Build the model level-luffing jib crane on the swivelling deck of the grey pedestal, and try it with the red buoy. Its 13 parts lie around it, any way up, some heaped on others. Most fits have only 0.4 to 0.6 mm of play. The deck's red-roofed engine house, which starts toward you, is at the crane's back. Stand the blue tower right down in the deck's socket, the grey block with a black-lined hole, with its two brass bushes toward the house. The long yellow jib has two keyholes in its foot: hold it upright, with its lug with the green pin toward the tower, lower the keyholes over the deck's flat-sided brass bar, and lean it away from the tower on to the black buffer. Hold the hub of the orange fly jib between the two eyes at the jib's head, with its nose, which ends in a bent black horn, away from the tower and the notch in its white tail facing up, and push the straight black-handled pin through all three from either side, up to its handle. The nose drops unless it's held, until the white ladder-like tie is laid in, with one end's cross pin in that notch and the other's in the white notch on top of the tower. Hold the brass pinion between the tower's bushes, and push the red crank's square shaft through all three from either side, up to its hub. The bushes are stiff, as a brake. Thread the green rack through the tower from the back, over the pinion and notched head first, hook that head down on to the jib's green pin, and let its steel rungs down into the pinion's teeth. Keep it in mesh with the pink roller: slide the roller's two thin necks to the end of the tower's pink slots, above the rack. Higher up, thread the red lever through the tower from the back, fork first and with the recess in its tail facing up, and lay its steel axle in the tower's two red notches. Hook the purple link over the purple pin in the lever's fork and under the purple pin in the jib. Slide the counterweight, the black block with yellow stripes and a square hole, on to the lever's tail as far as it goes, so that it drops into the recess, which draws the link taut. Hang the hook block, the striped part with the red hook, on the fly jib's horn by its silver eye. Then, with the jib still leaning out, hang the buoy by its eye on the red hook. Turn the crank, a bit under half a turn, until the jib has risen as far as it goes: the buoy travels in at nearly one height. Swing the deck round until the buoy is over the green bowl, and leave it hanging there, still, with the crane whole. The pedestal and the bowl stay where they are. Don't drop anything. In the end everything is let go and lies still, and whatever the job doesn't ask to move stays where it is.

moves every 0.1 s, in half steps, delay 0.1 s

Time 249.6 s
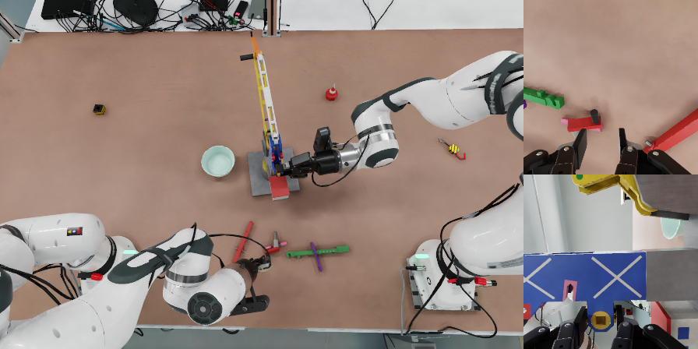C568 R501717342402500482500600498035e619614328 L487752282529589536407535488038e389614241

L512492490
L502496496
L496500500
L496500500
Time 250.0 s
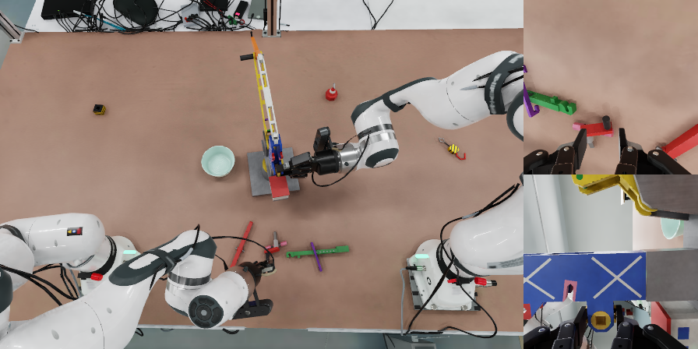C568 R501717342402500482500600498035e619614328 L490750280531588535408537489038e389614241

L496500500
L496500500
L496500500
L496500500
L496500500
L496500500
L496500500
L496500500
L496500500
L496500500
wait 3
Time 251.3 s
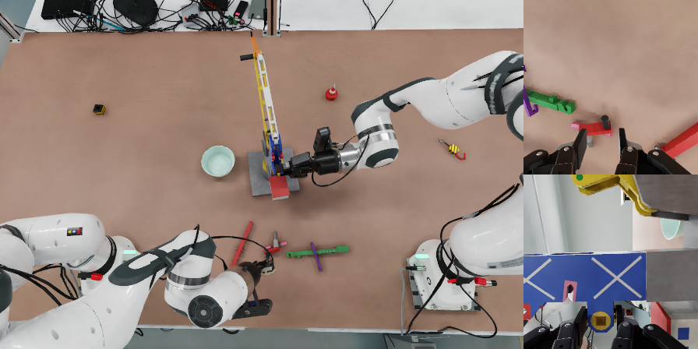C568 R501717342402500482500600498035e619614328 L489750280531588535408537489038e389614241

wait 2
L502496496
L504494494498498500500
L515474478492492496500
L525456461486484492500
L540420431476472489500
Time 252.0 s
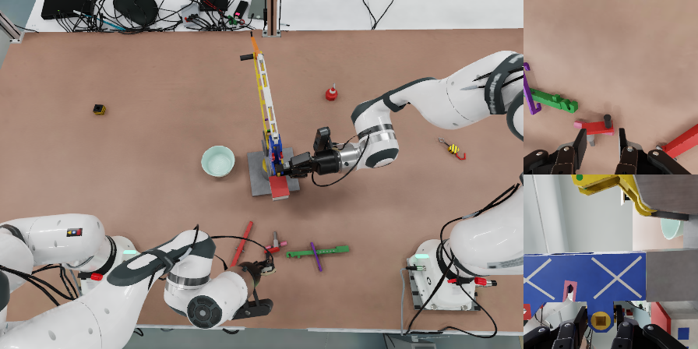C568 R501717342402500482500600498035e619614328 L490749280532588535409539487038e387614241

L549394404468464487500
L551368386458452487500
L544356377450444489500
L531356385448438496500
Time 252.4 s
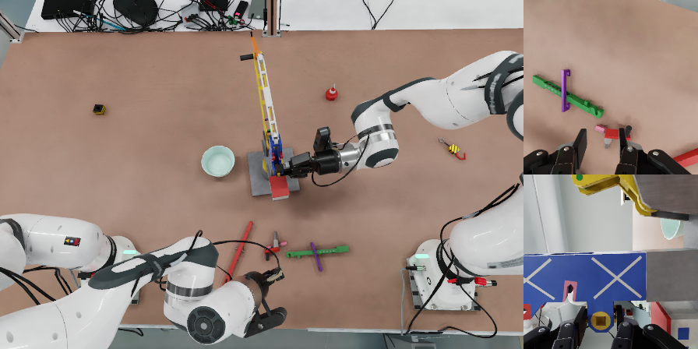C568 R501717342402500482500600498035e619614328 L497733269535589529417544465038e379610244

L521362393446434502500
L509380412448430508500
L502392424450430513500
L496418440459428519500e514492516
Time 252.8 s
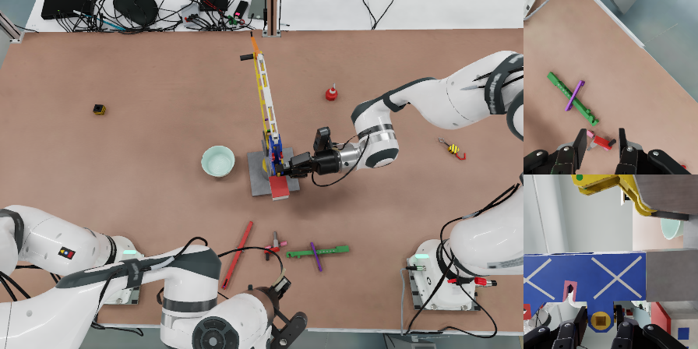C568 R501717342402500482500600498035e619614328 L500713256529594518437533429038e372606247

L495438450463428525500
L497472464473426531500
L501498476481426535500
L510538492495426538500
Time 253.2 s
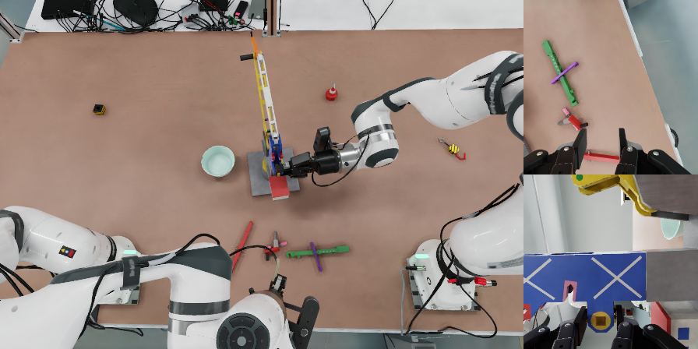C568 R501717342402500482500600498035e619614328 L498706253513598513468517407038e375606248

L512566502507426540500
L515602520529428535500
L517634536549432533500
L519664549571438526500
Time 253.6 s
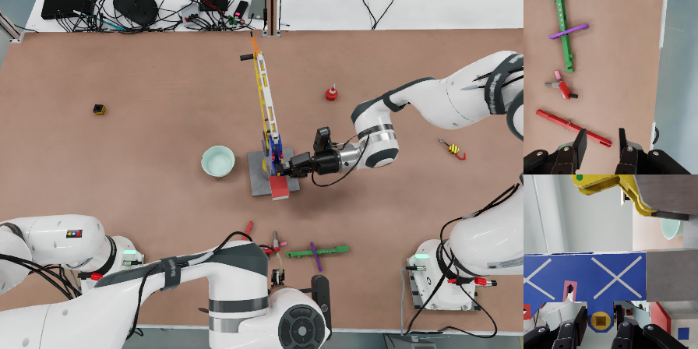C568 R501717342402500482500600498035e619614328 L497713256490598516504516401038e389613244

L522682557585444521500
L526678563594454511500
L526664565598462503500
L528632565598472493500
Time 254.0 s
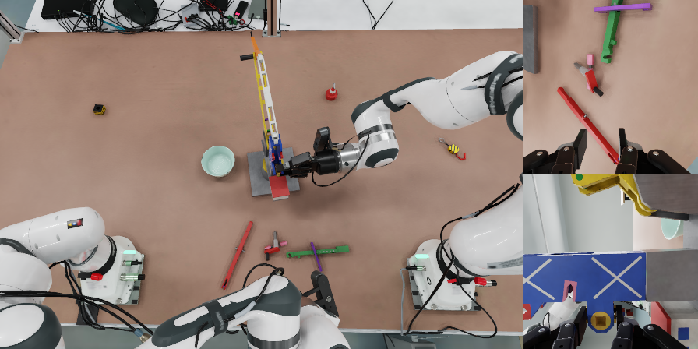C568 R501717342402500482500600498035e619614328 L498735266474585546530552420038e403637228

L528604563596480487500
L526574557584488484500
L520556553570492484500
L510542552550494489500
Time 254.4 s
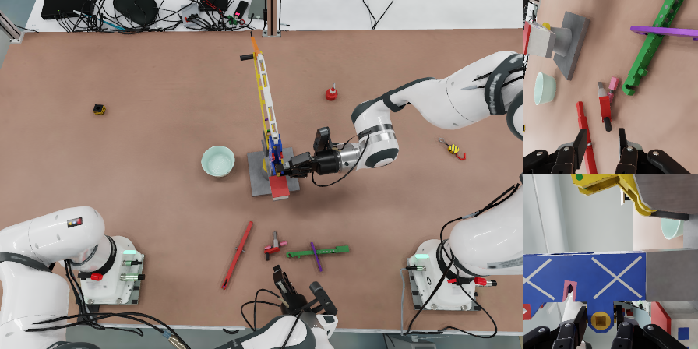C568 R501717342402500482500600498035e619614328 L502749275475559577545577455038e408665218

L498532552534496495500
L491522540518496501500e512532506
L489518528508496504500e512508508
L488518516502498506500
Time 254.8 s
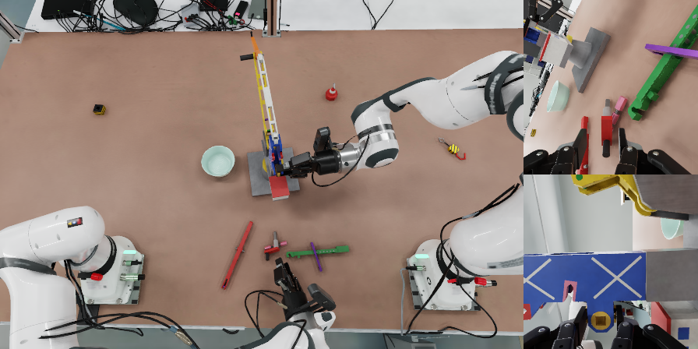C568 R501717342402500482500600498035e619614328 L504752281478545586551581471038e408677217

L486524510498496508500
L486528508496496508500
L486530506494496508500
L484532506494496508500
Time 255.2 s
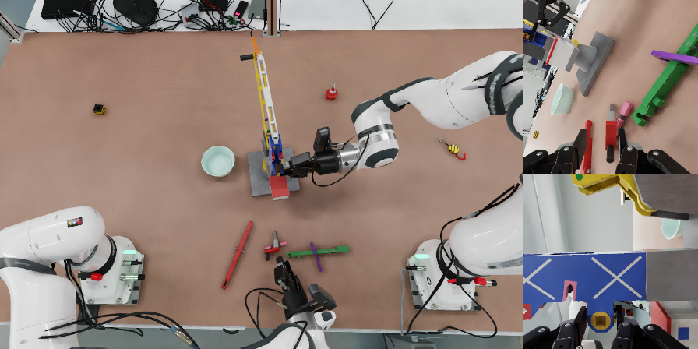C568 R501717342402500482500600498035e619614328 L504751282478543588552581473038e408677217

L484532506494496508500
L486528506494496508500
L492518504494498506500
L498508498496500504500
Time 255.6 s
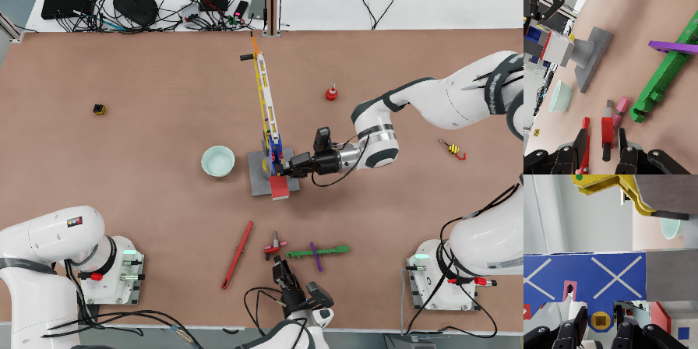C568 R501717342402500482500600498035e619614328 L502754283476543587550582473038e409677217

L502500494
L502498492
L502498494
hold
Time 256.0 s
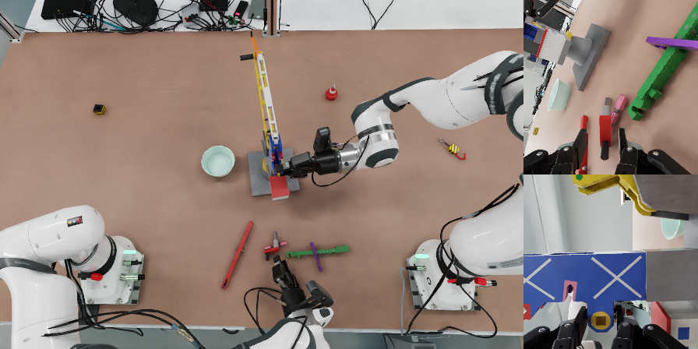C568 R501717342402500482500600498035e619614328 L502755283476545586550582472038e410676218

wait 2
L498502504
L498502508
L496506516500500500491
L495512526500500500491e504492504
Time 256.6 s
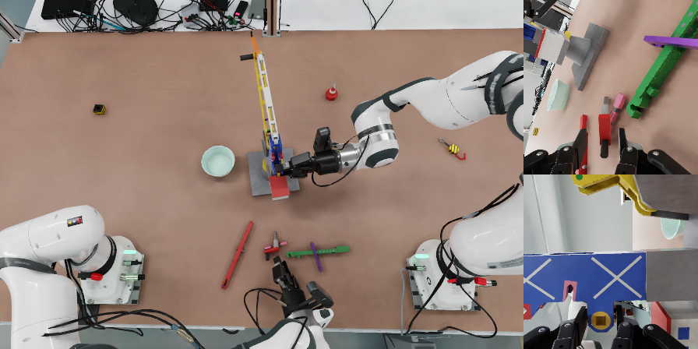C568 R501717342402500482500600498035e619614328 L502755282476545586549582471037e410676218

L491516536500500500492e504490504
L489518542
L487514534
L487510528
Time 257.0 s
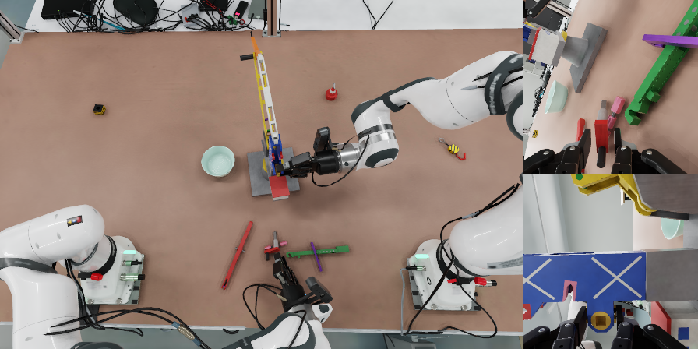C568 R501717342402500482500600498035e619614328 L502757286475545586548583471029e411676218

L487506522
L489504522
L489502518e500478502
L489502518e502476502
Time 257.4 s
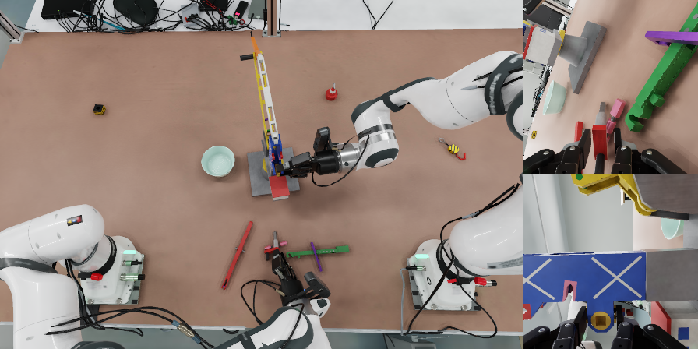C568 R501717342402500482500600498035e619614328 L501759289475545586548583471029e411676219

L489504518
L488504516
L488504516
L490502512
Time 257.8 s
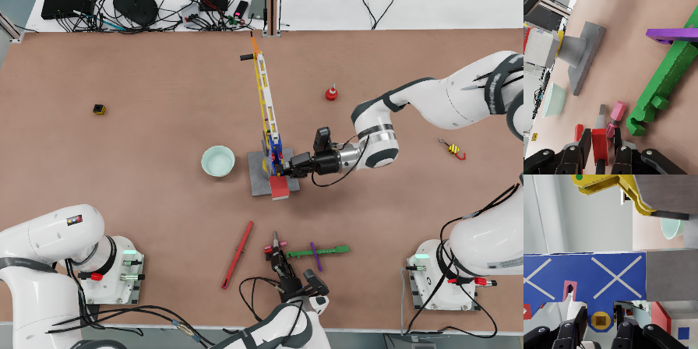C568 R501717342402500482500600498035e619614328 L501760291475544586547583470029e411675219

L490500510
L492498506
L492498506
L492498506
L492498506
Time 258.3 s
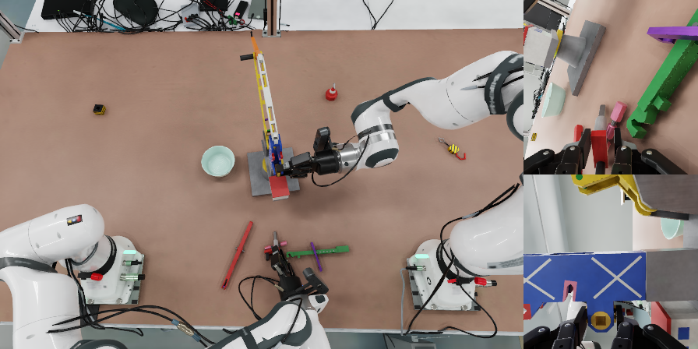C568 R501717342402500482500600498035e619614328 L500760292475545586547583470029e411675219

L492498504500498496471
L494498502500498498471
L496498500500500498473
L498498498500500500483
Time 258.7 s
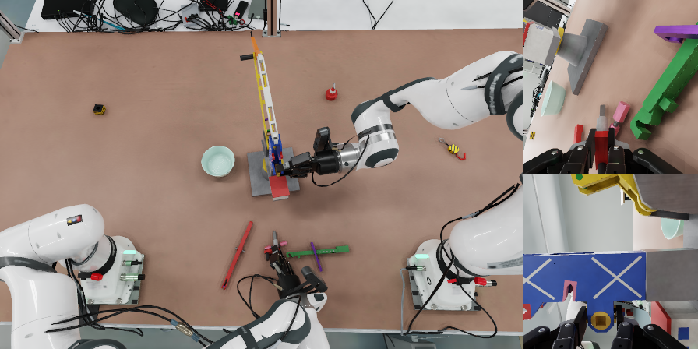C568 R501717342402500482500600498035e619614328 L499760293475545586548582471016e411674219

L500498500502500500483
L500498500502500500483
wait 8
L500496500
L500496500
L500482502
L502470502
L502438502
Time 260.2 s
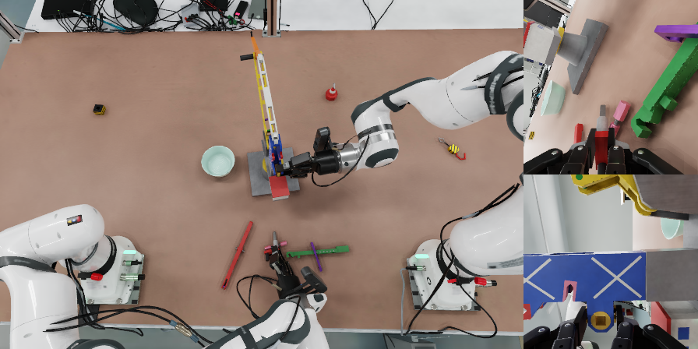C568 R501717342402500482500600498035e619614328 L499759292476545586549582471016e411673219

L500414498
L500384492494498500490
L500366484488498502490
L495344478478496503490
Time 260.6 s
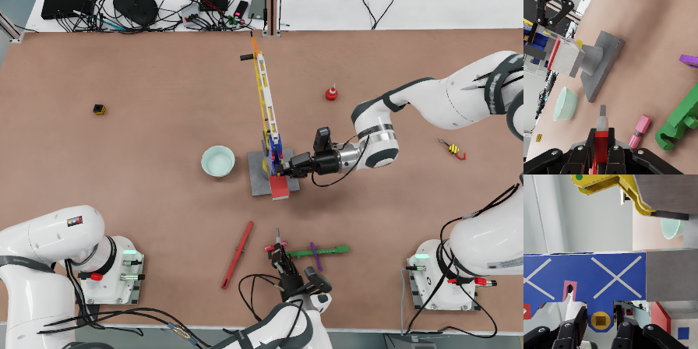C568 R501717342402500482500600498035e619614328 L502747292477543587551582473016e409669218

L491332476470496501490
L477324483454494499490
L464322489442492498490
L444334500422494496490
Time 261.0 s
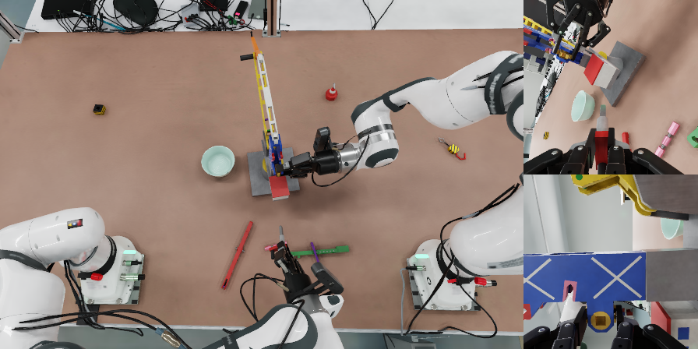C568 R501717342402500482500600498035e619614328 L503721290477552582553578466016e404654220

L430350506408496495490
L422380508394500489490
L418410502386504485490
L424440496381510480490
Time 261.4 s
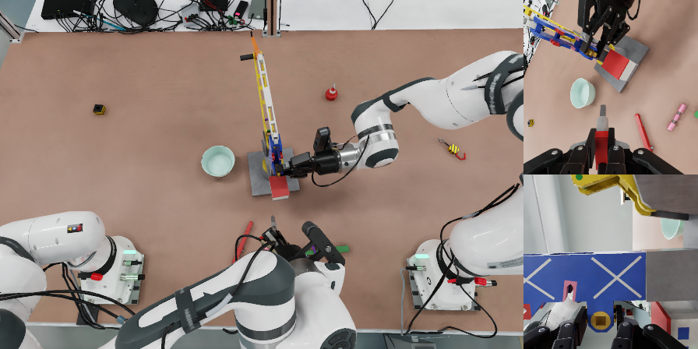C568 R501717342402500482500600498035e619614328 L496694294478578559558559444016e394627231

L436458490381516472490
L452474485385518465490
L464478485393518459490
L478476493401516453490
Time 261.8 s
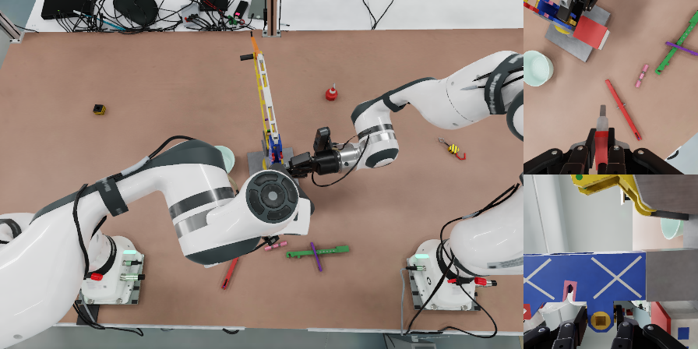C568 R501717342402500482500600498035e619614328 L484684296491599508559511420016e378605251

L486468502408514445490
L492464512416508438490
L492462516418504436490
L495466526420498432490
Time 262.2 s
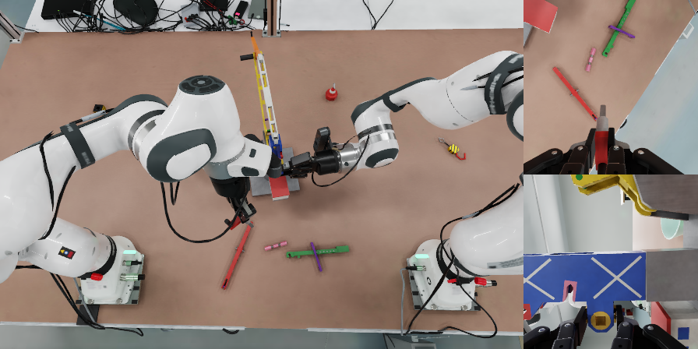C568 R501717342402500482500600498035e619614328 L479681298515591461551459425016e370600262

L499468532422494428490
L503474546426486426490
L508478558428478424490
L510490576434466424490
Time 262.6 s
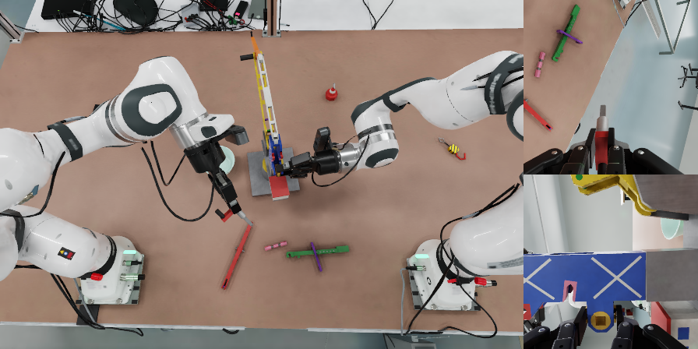C568 R501717342402500482500600498035e619614328 L475679303542560432534420450016e368598269

L509498592436458424490
L501520608444444428490e526494629
L496536622448434434490
L490564630456424443490
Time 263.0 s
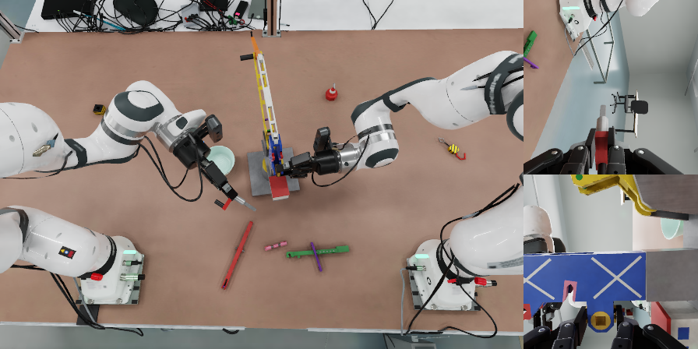C568 R501717342402500482500600498035e619614328 L474682313570518431510402484016e370597284

L486586630465418453490
L492604620475422469490
L493614614483426478490
L505610596492438490490
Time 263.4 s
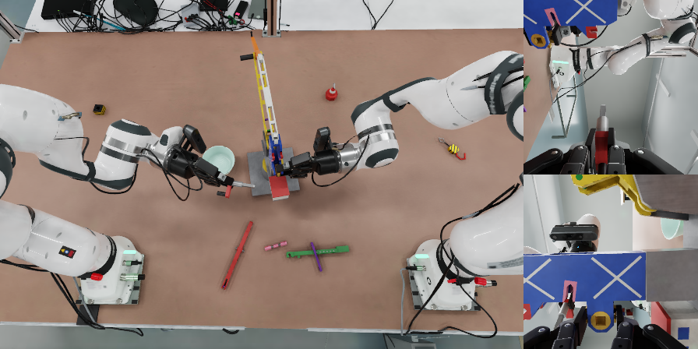C568 R501717342402500482500600498035e619614328 L471697326592493461494400504016e375599303

L514606584498448496490
L526586569502460500490
L534572559504470504490
L541546547506480502490
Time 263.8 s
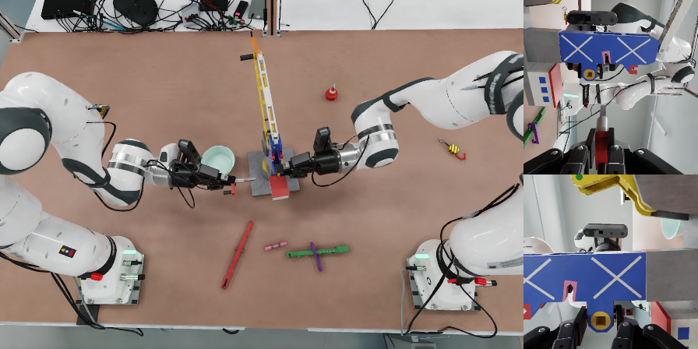C568 R501717342402500482500600498035e619614328 L471713333598491483492401507016e381604319

L547524543508486502490
L541508539508490500490
L535502537508490500490
L525498535508492498490
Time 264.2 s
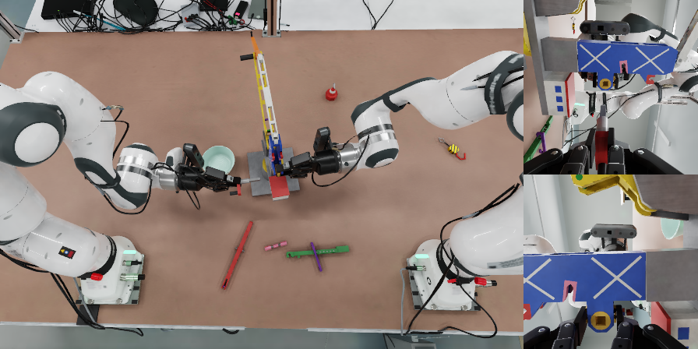C568 R501717342402500482500600498035e619614328 L475718335599492487493400507016e384607323

L521498535508492498490
L519498535508492498490
L519498535508492498490
L515500528506492498490
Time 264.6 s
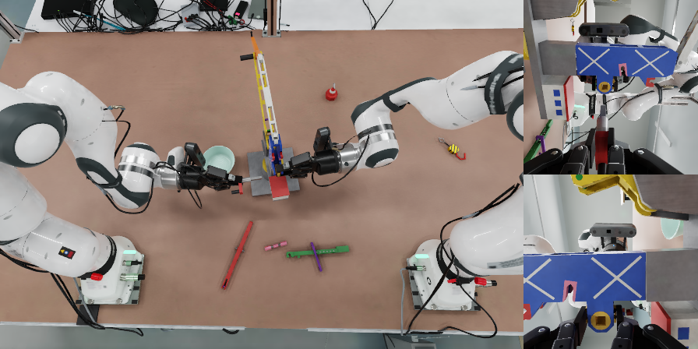C568 R501717342402500482500600498035e619614328 L476718336599492488493400506016e384607323

L511500520504494498490
L504502510
L498502506
L496500504
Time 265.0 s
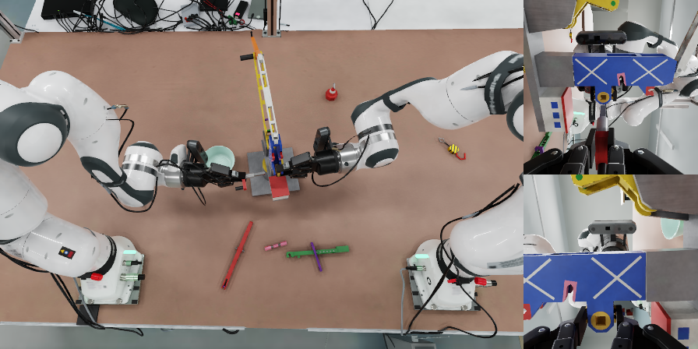C568 R501717342402500482500600498035e619614328 L478718339599492490492400503016e385608324

L496498502
L496496502
L498496500
L498496498
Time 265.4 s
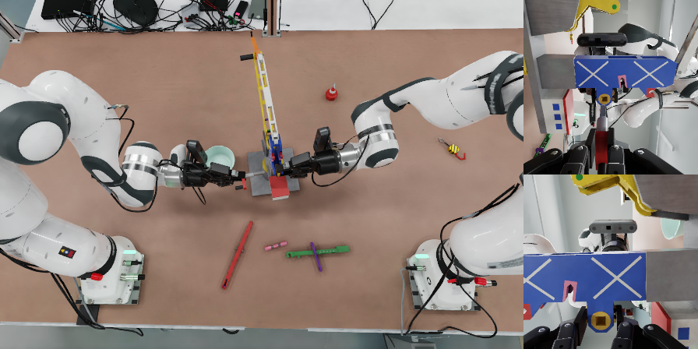C568 R501717342402500482500600498035e619614328 L478718339599492491492400503016e385608325

L498496496
L498496496
L500496498
R500500500 L502496498
R500502502 L510496500498502500490
L518496501
R500502502500502500490 L524496503498504502490
